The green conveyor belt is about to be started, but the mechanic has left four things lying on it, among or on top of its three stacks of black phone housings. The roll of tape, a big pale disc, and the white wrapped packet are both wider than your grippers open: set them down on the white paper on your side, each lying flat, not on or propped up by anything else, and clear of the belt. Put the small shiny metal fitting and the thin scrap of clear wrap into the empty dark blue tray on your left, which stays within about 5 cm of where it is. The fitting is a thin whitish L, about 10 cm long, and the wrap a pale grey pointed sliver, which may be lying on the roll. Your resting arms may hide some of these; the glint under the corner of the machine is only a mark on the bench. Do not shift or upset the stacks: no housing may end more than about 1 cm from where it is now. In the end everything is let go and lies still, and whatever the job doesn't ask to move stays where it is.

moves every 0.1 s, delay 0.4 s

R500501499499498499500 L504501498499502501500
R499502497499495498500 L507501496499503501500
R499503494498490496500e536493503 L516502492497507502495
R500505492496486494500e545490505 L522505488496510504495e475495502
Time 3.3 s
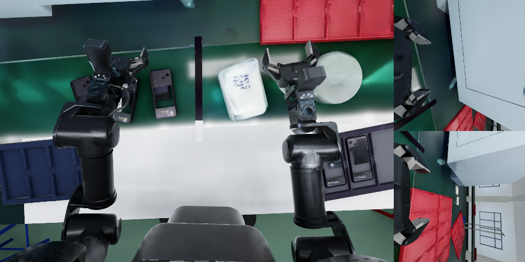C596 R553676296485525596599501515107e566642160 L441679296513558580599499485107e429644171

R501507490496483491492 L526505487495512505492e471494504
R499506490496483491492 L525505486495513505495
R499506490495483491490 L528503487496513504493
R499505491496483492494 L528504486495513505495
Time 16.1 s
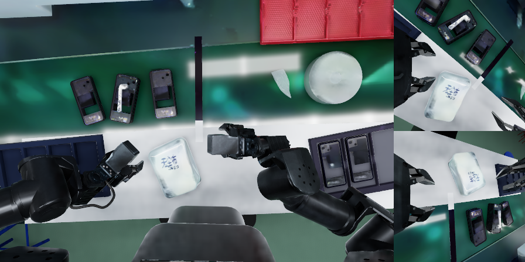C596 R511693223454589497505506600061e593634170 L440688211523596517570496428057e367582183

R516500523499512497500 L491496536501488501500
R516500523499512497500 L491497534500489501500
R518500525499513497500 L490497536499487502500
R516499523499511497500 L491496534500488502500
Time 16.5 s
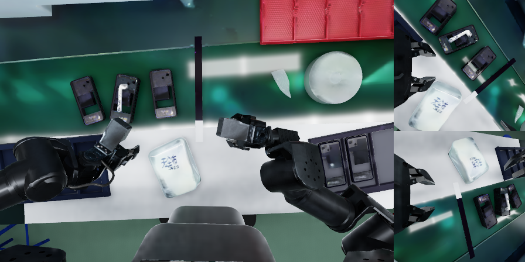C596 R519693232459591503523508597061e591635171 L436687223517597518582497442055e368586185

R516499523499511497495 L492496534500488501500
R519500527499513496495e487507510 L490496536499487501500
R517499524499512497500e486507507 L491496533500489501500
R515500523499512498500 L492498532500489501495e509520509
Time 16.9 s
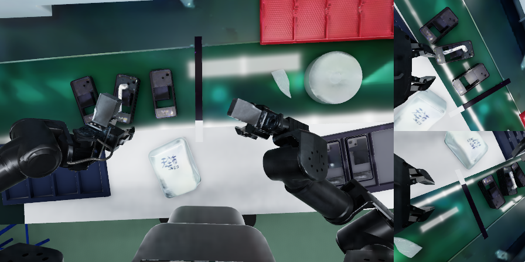C596 R527694240464593507540508591061e589636174 L433687235511598518591498458053e369591188

R520501527499514497500 L491501533499487501495e512524511
R516499523500511497500 L494501527499490501500
R515498524499511497500 L496510519500494501500
R519500526498514496500e484504518 L498520515500495500500
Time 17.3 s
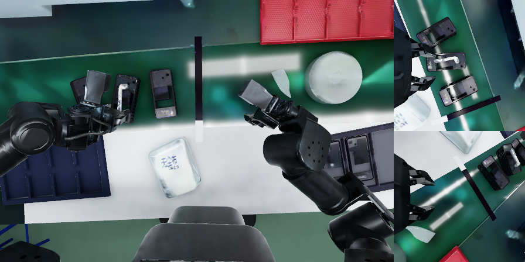C596 R535694249471595511555508583056e585638178 L429686247506598518596499474052e372597191

R516499524500511497500e483505513 L500519509499496500500
R513501522499511498500 L501514505
R519501526499514497500 L501513503
R515498524500511497500 L501511500
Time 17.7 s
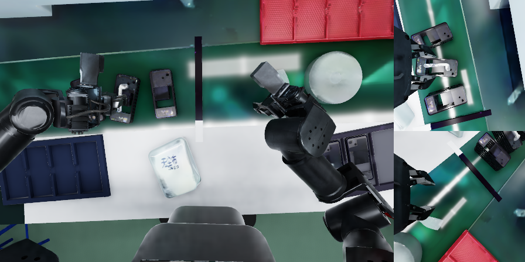C596 R544695257478597513570506571056e583639184 L426689256502598517599501486048e376604194

R513502522499511498500 L502505499
R515505523498512497500 L501502500
R512503519499510498500
R504509512500506500500
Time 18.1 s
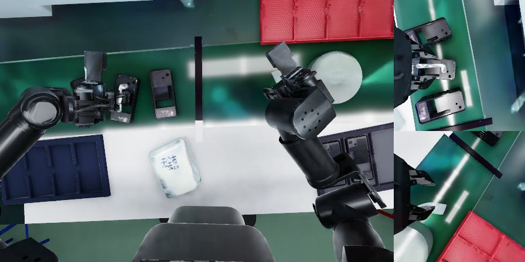C596 R552696266486598515581503558056e577640190 L426695258501599517599501488048e378608195

R503514508500504500500 L502500500
R501515504499503500500e478504498 L502500500
R501512503499502500500e481503498
R498510500499502501500
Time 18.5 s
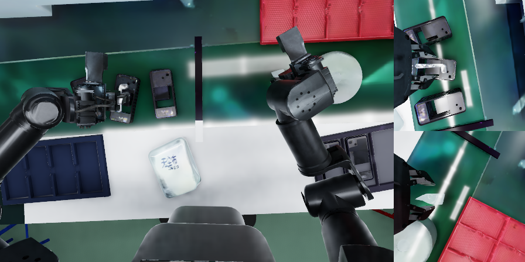C596 R558698273492599515589500546056e570641196 L426696258501599517599501489048e379608195

R499508501
R498507500
R498507499
R498508499
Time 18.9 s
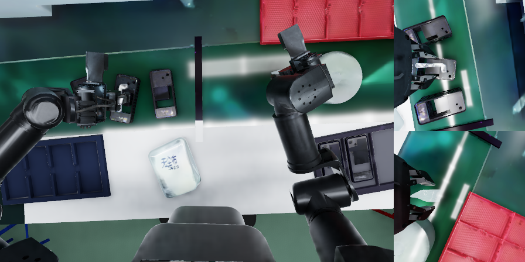C596 R560703275493599515590500543056e563642196 L426696258501599517599501488048e379608195

R498508499
R498504499
R498501500
R498500500
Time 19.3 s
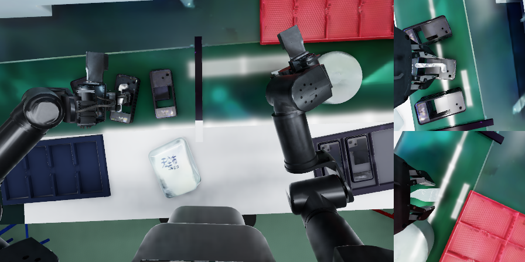C596 R560706276494599515590499543056e561642195 L427696258501599517599501489048e379608195

R498500500
R498500501
R497500501
hold
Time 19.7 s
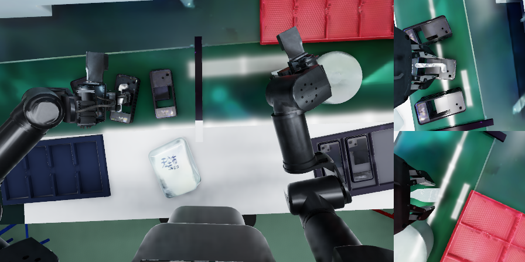C596 R560707275493599515591500543056e561643195 L427696258501599517599501489048e379608195

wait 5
R500502499 L500503500
R500504499501500501500 L500506499500501499500
R500505498 L500507499
R501505497 L498508498
R500505498 L499509497
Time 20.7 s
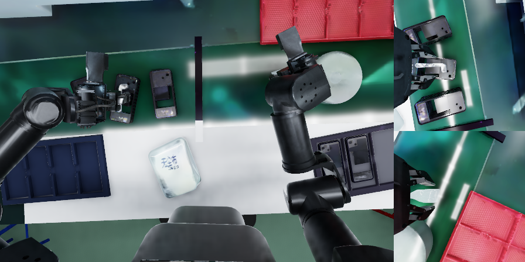C596 R560707276493599515590500543056e560643195 L427696258501599517599501488048e379608195

R500506498 L499508497
R500507498e505500499 L500508498
R501507498e507500499 L499509499
R503504499 L499507498
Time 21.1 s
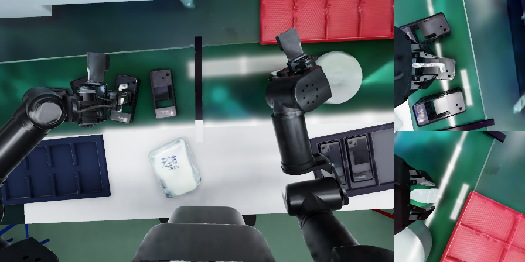C596 R560709276493598516590500543056e559643194 L427698258502598517599500487048e379609196

R502503500 L499504498
R501503500 L500503499
R500503500 L500503499
R500502500 L499502499
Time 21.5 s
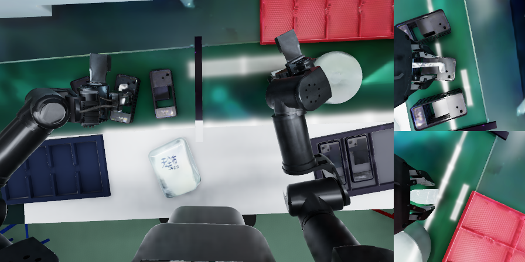C596 R559711275492598516591501542056e560643194 L427701258502598517599500487048e380610196

R500502500e507500500 L499501499
R501502500e508499500 L499501499
R500500500 L500500500
R500500500
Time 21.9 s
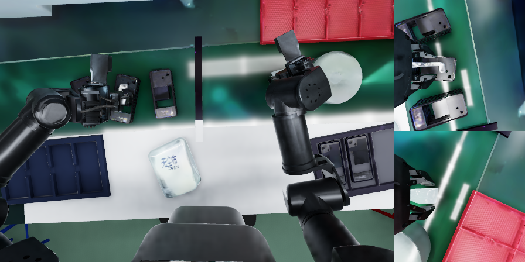C596 R560713275492599515590500543056e560643194 L427701258503599517599500487048e380611196

hold
hold
R501500500500500500493 L500500500500500500479
R501499500500500500493 L500500500500500500479
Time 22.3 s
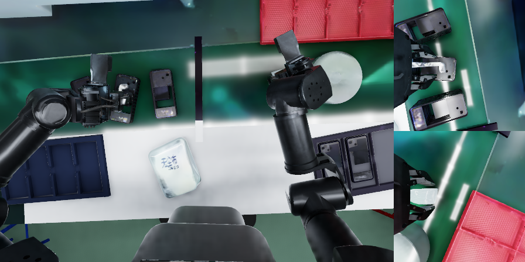C596 R559713275492598516591500542056e561643195 L427701258502599517599500488048e380611196

R501499500500500500476 L500500500500500500468
R501500499500500500479 L500500500500500500478
R501501498500500500486 L500500500500500500485
R501501498500500500489 L500500500500500500485
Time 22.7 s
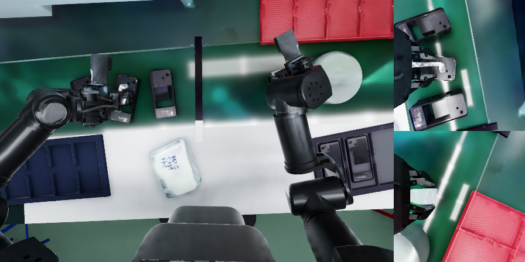C596 R559713275492598516591501542053e561643195 L427701258502599517599500488037e380611196

R501502498499500500490 L500500500500500500485
R501502498499500500490
R501495498 L500494500
R501489498 L500488500
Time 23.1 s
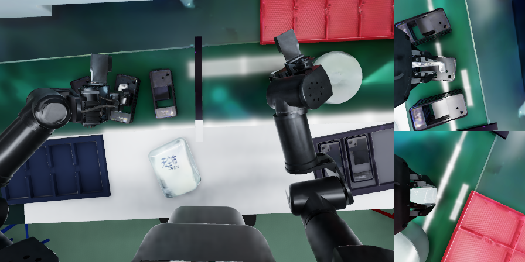C596 R559712276492598516590500543042e562643195 L427701258502599517599500488025e380611196

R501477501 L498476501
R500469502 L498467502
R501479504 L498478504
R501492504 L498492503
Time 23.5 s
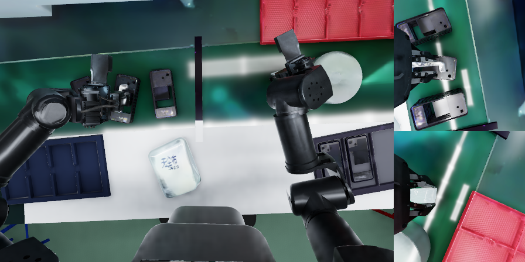C596 R559711275492599515591501542041e563642195 L427700258503599516599499488025e380610196

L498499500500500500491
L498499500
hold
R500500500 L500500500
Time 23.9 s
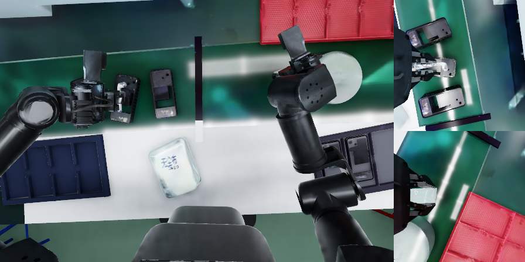C596 R559703275492599515591501542041e567641196 L427692258503599517599499488015e378607196

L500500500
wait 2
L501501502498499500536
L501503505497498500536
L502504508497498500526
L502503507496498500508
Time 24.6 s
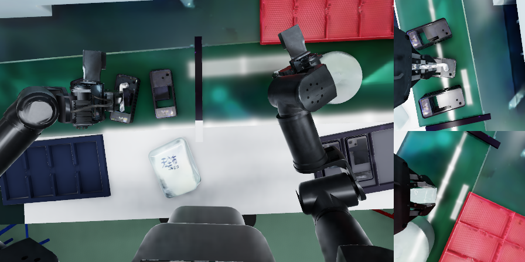C596 R559703275492598515590501543041e567641196 L427691258503599517599499488010e378607196

L502503507496498500500
L501502507
L501504505498498501500
L501505504497498501500
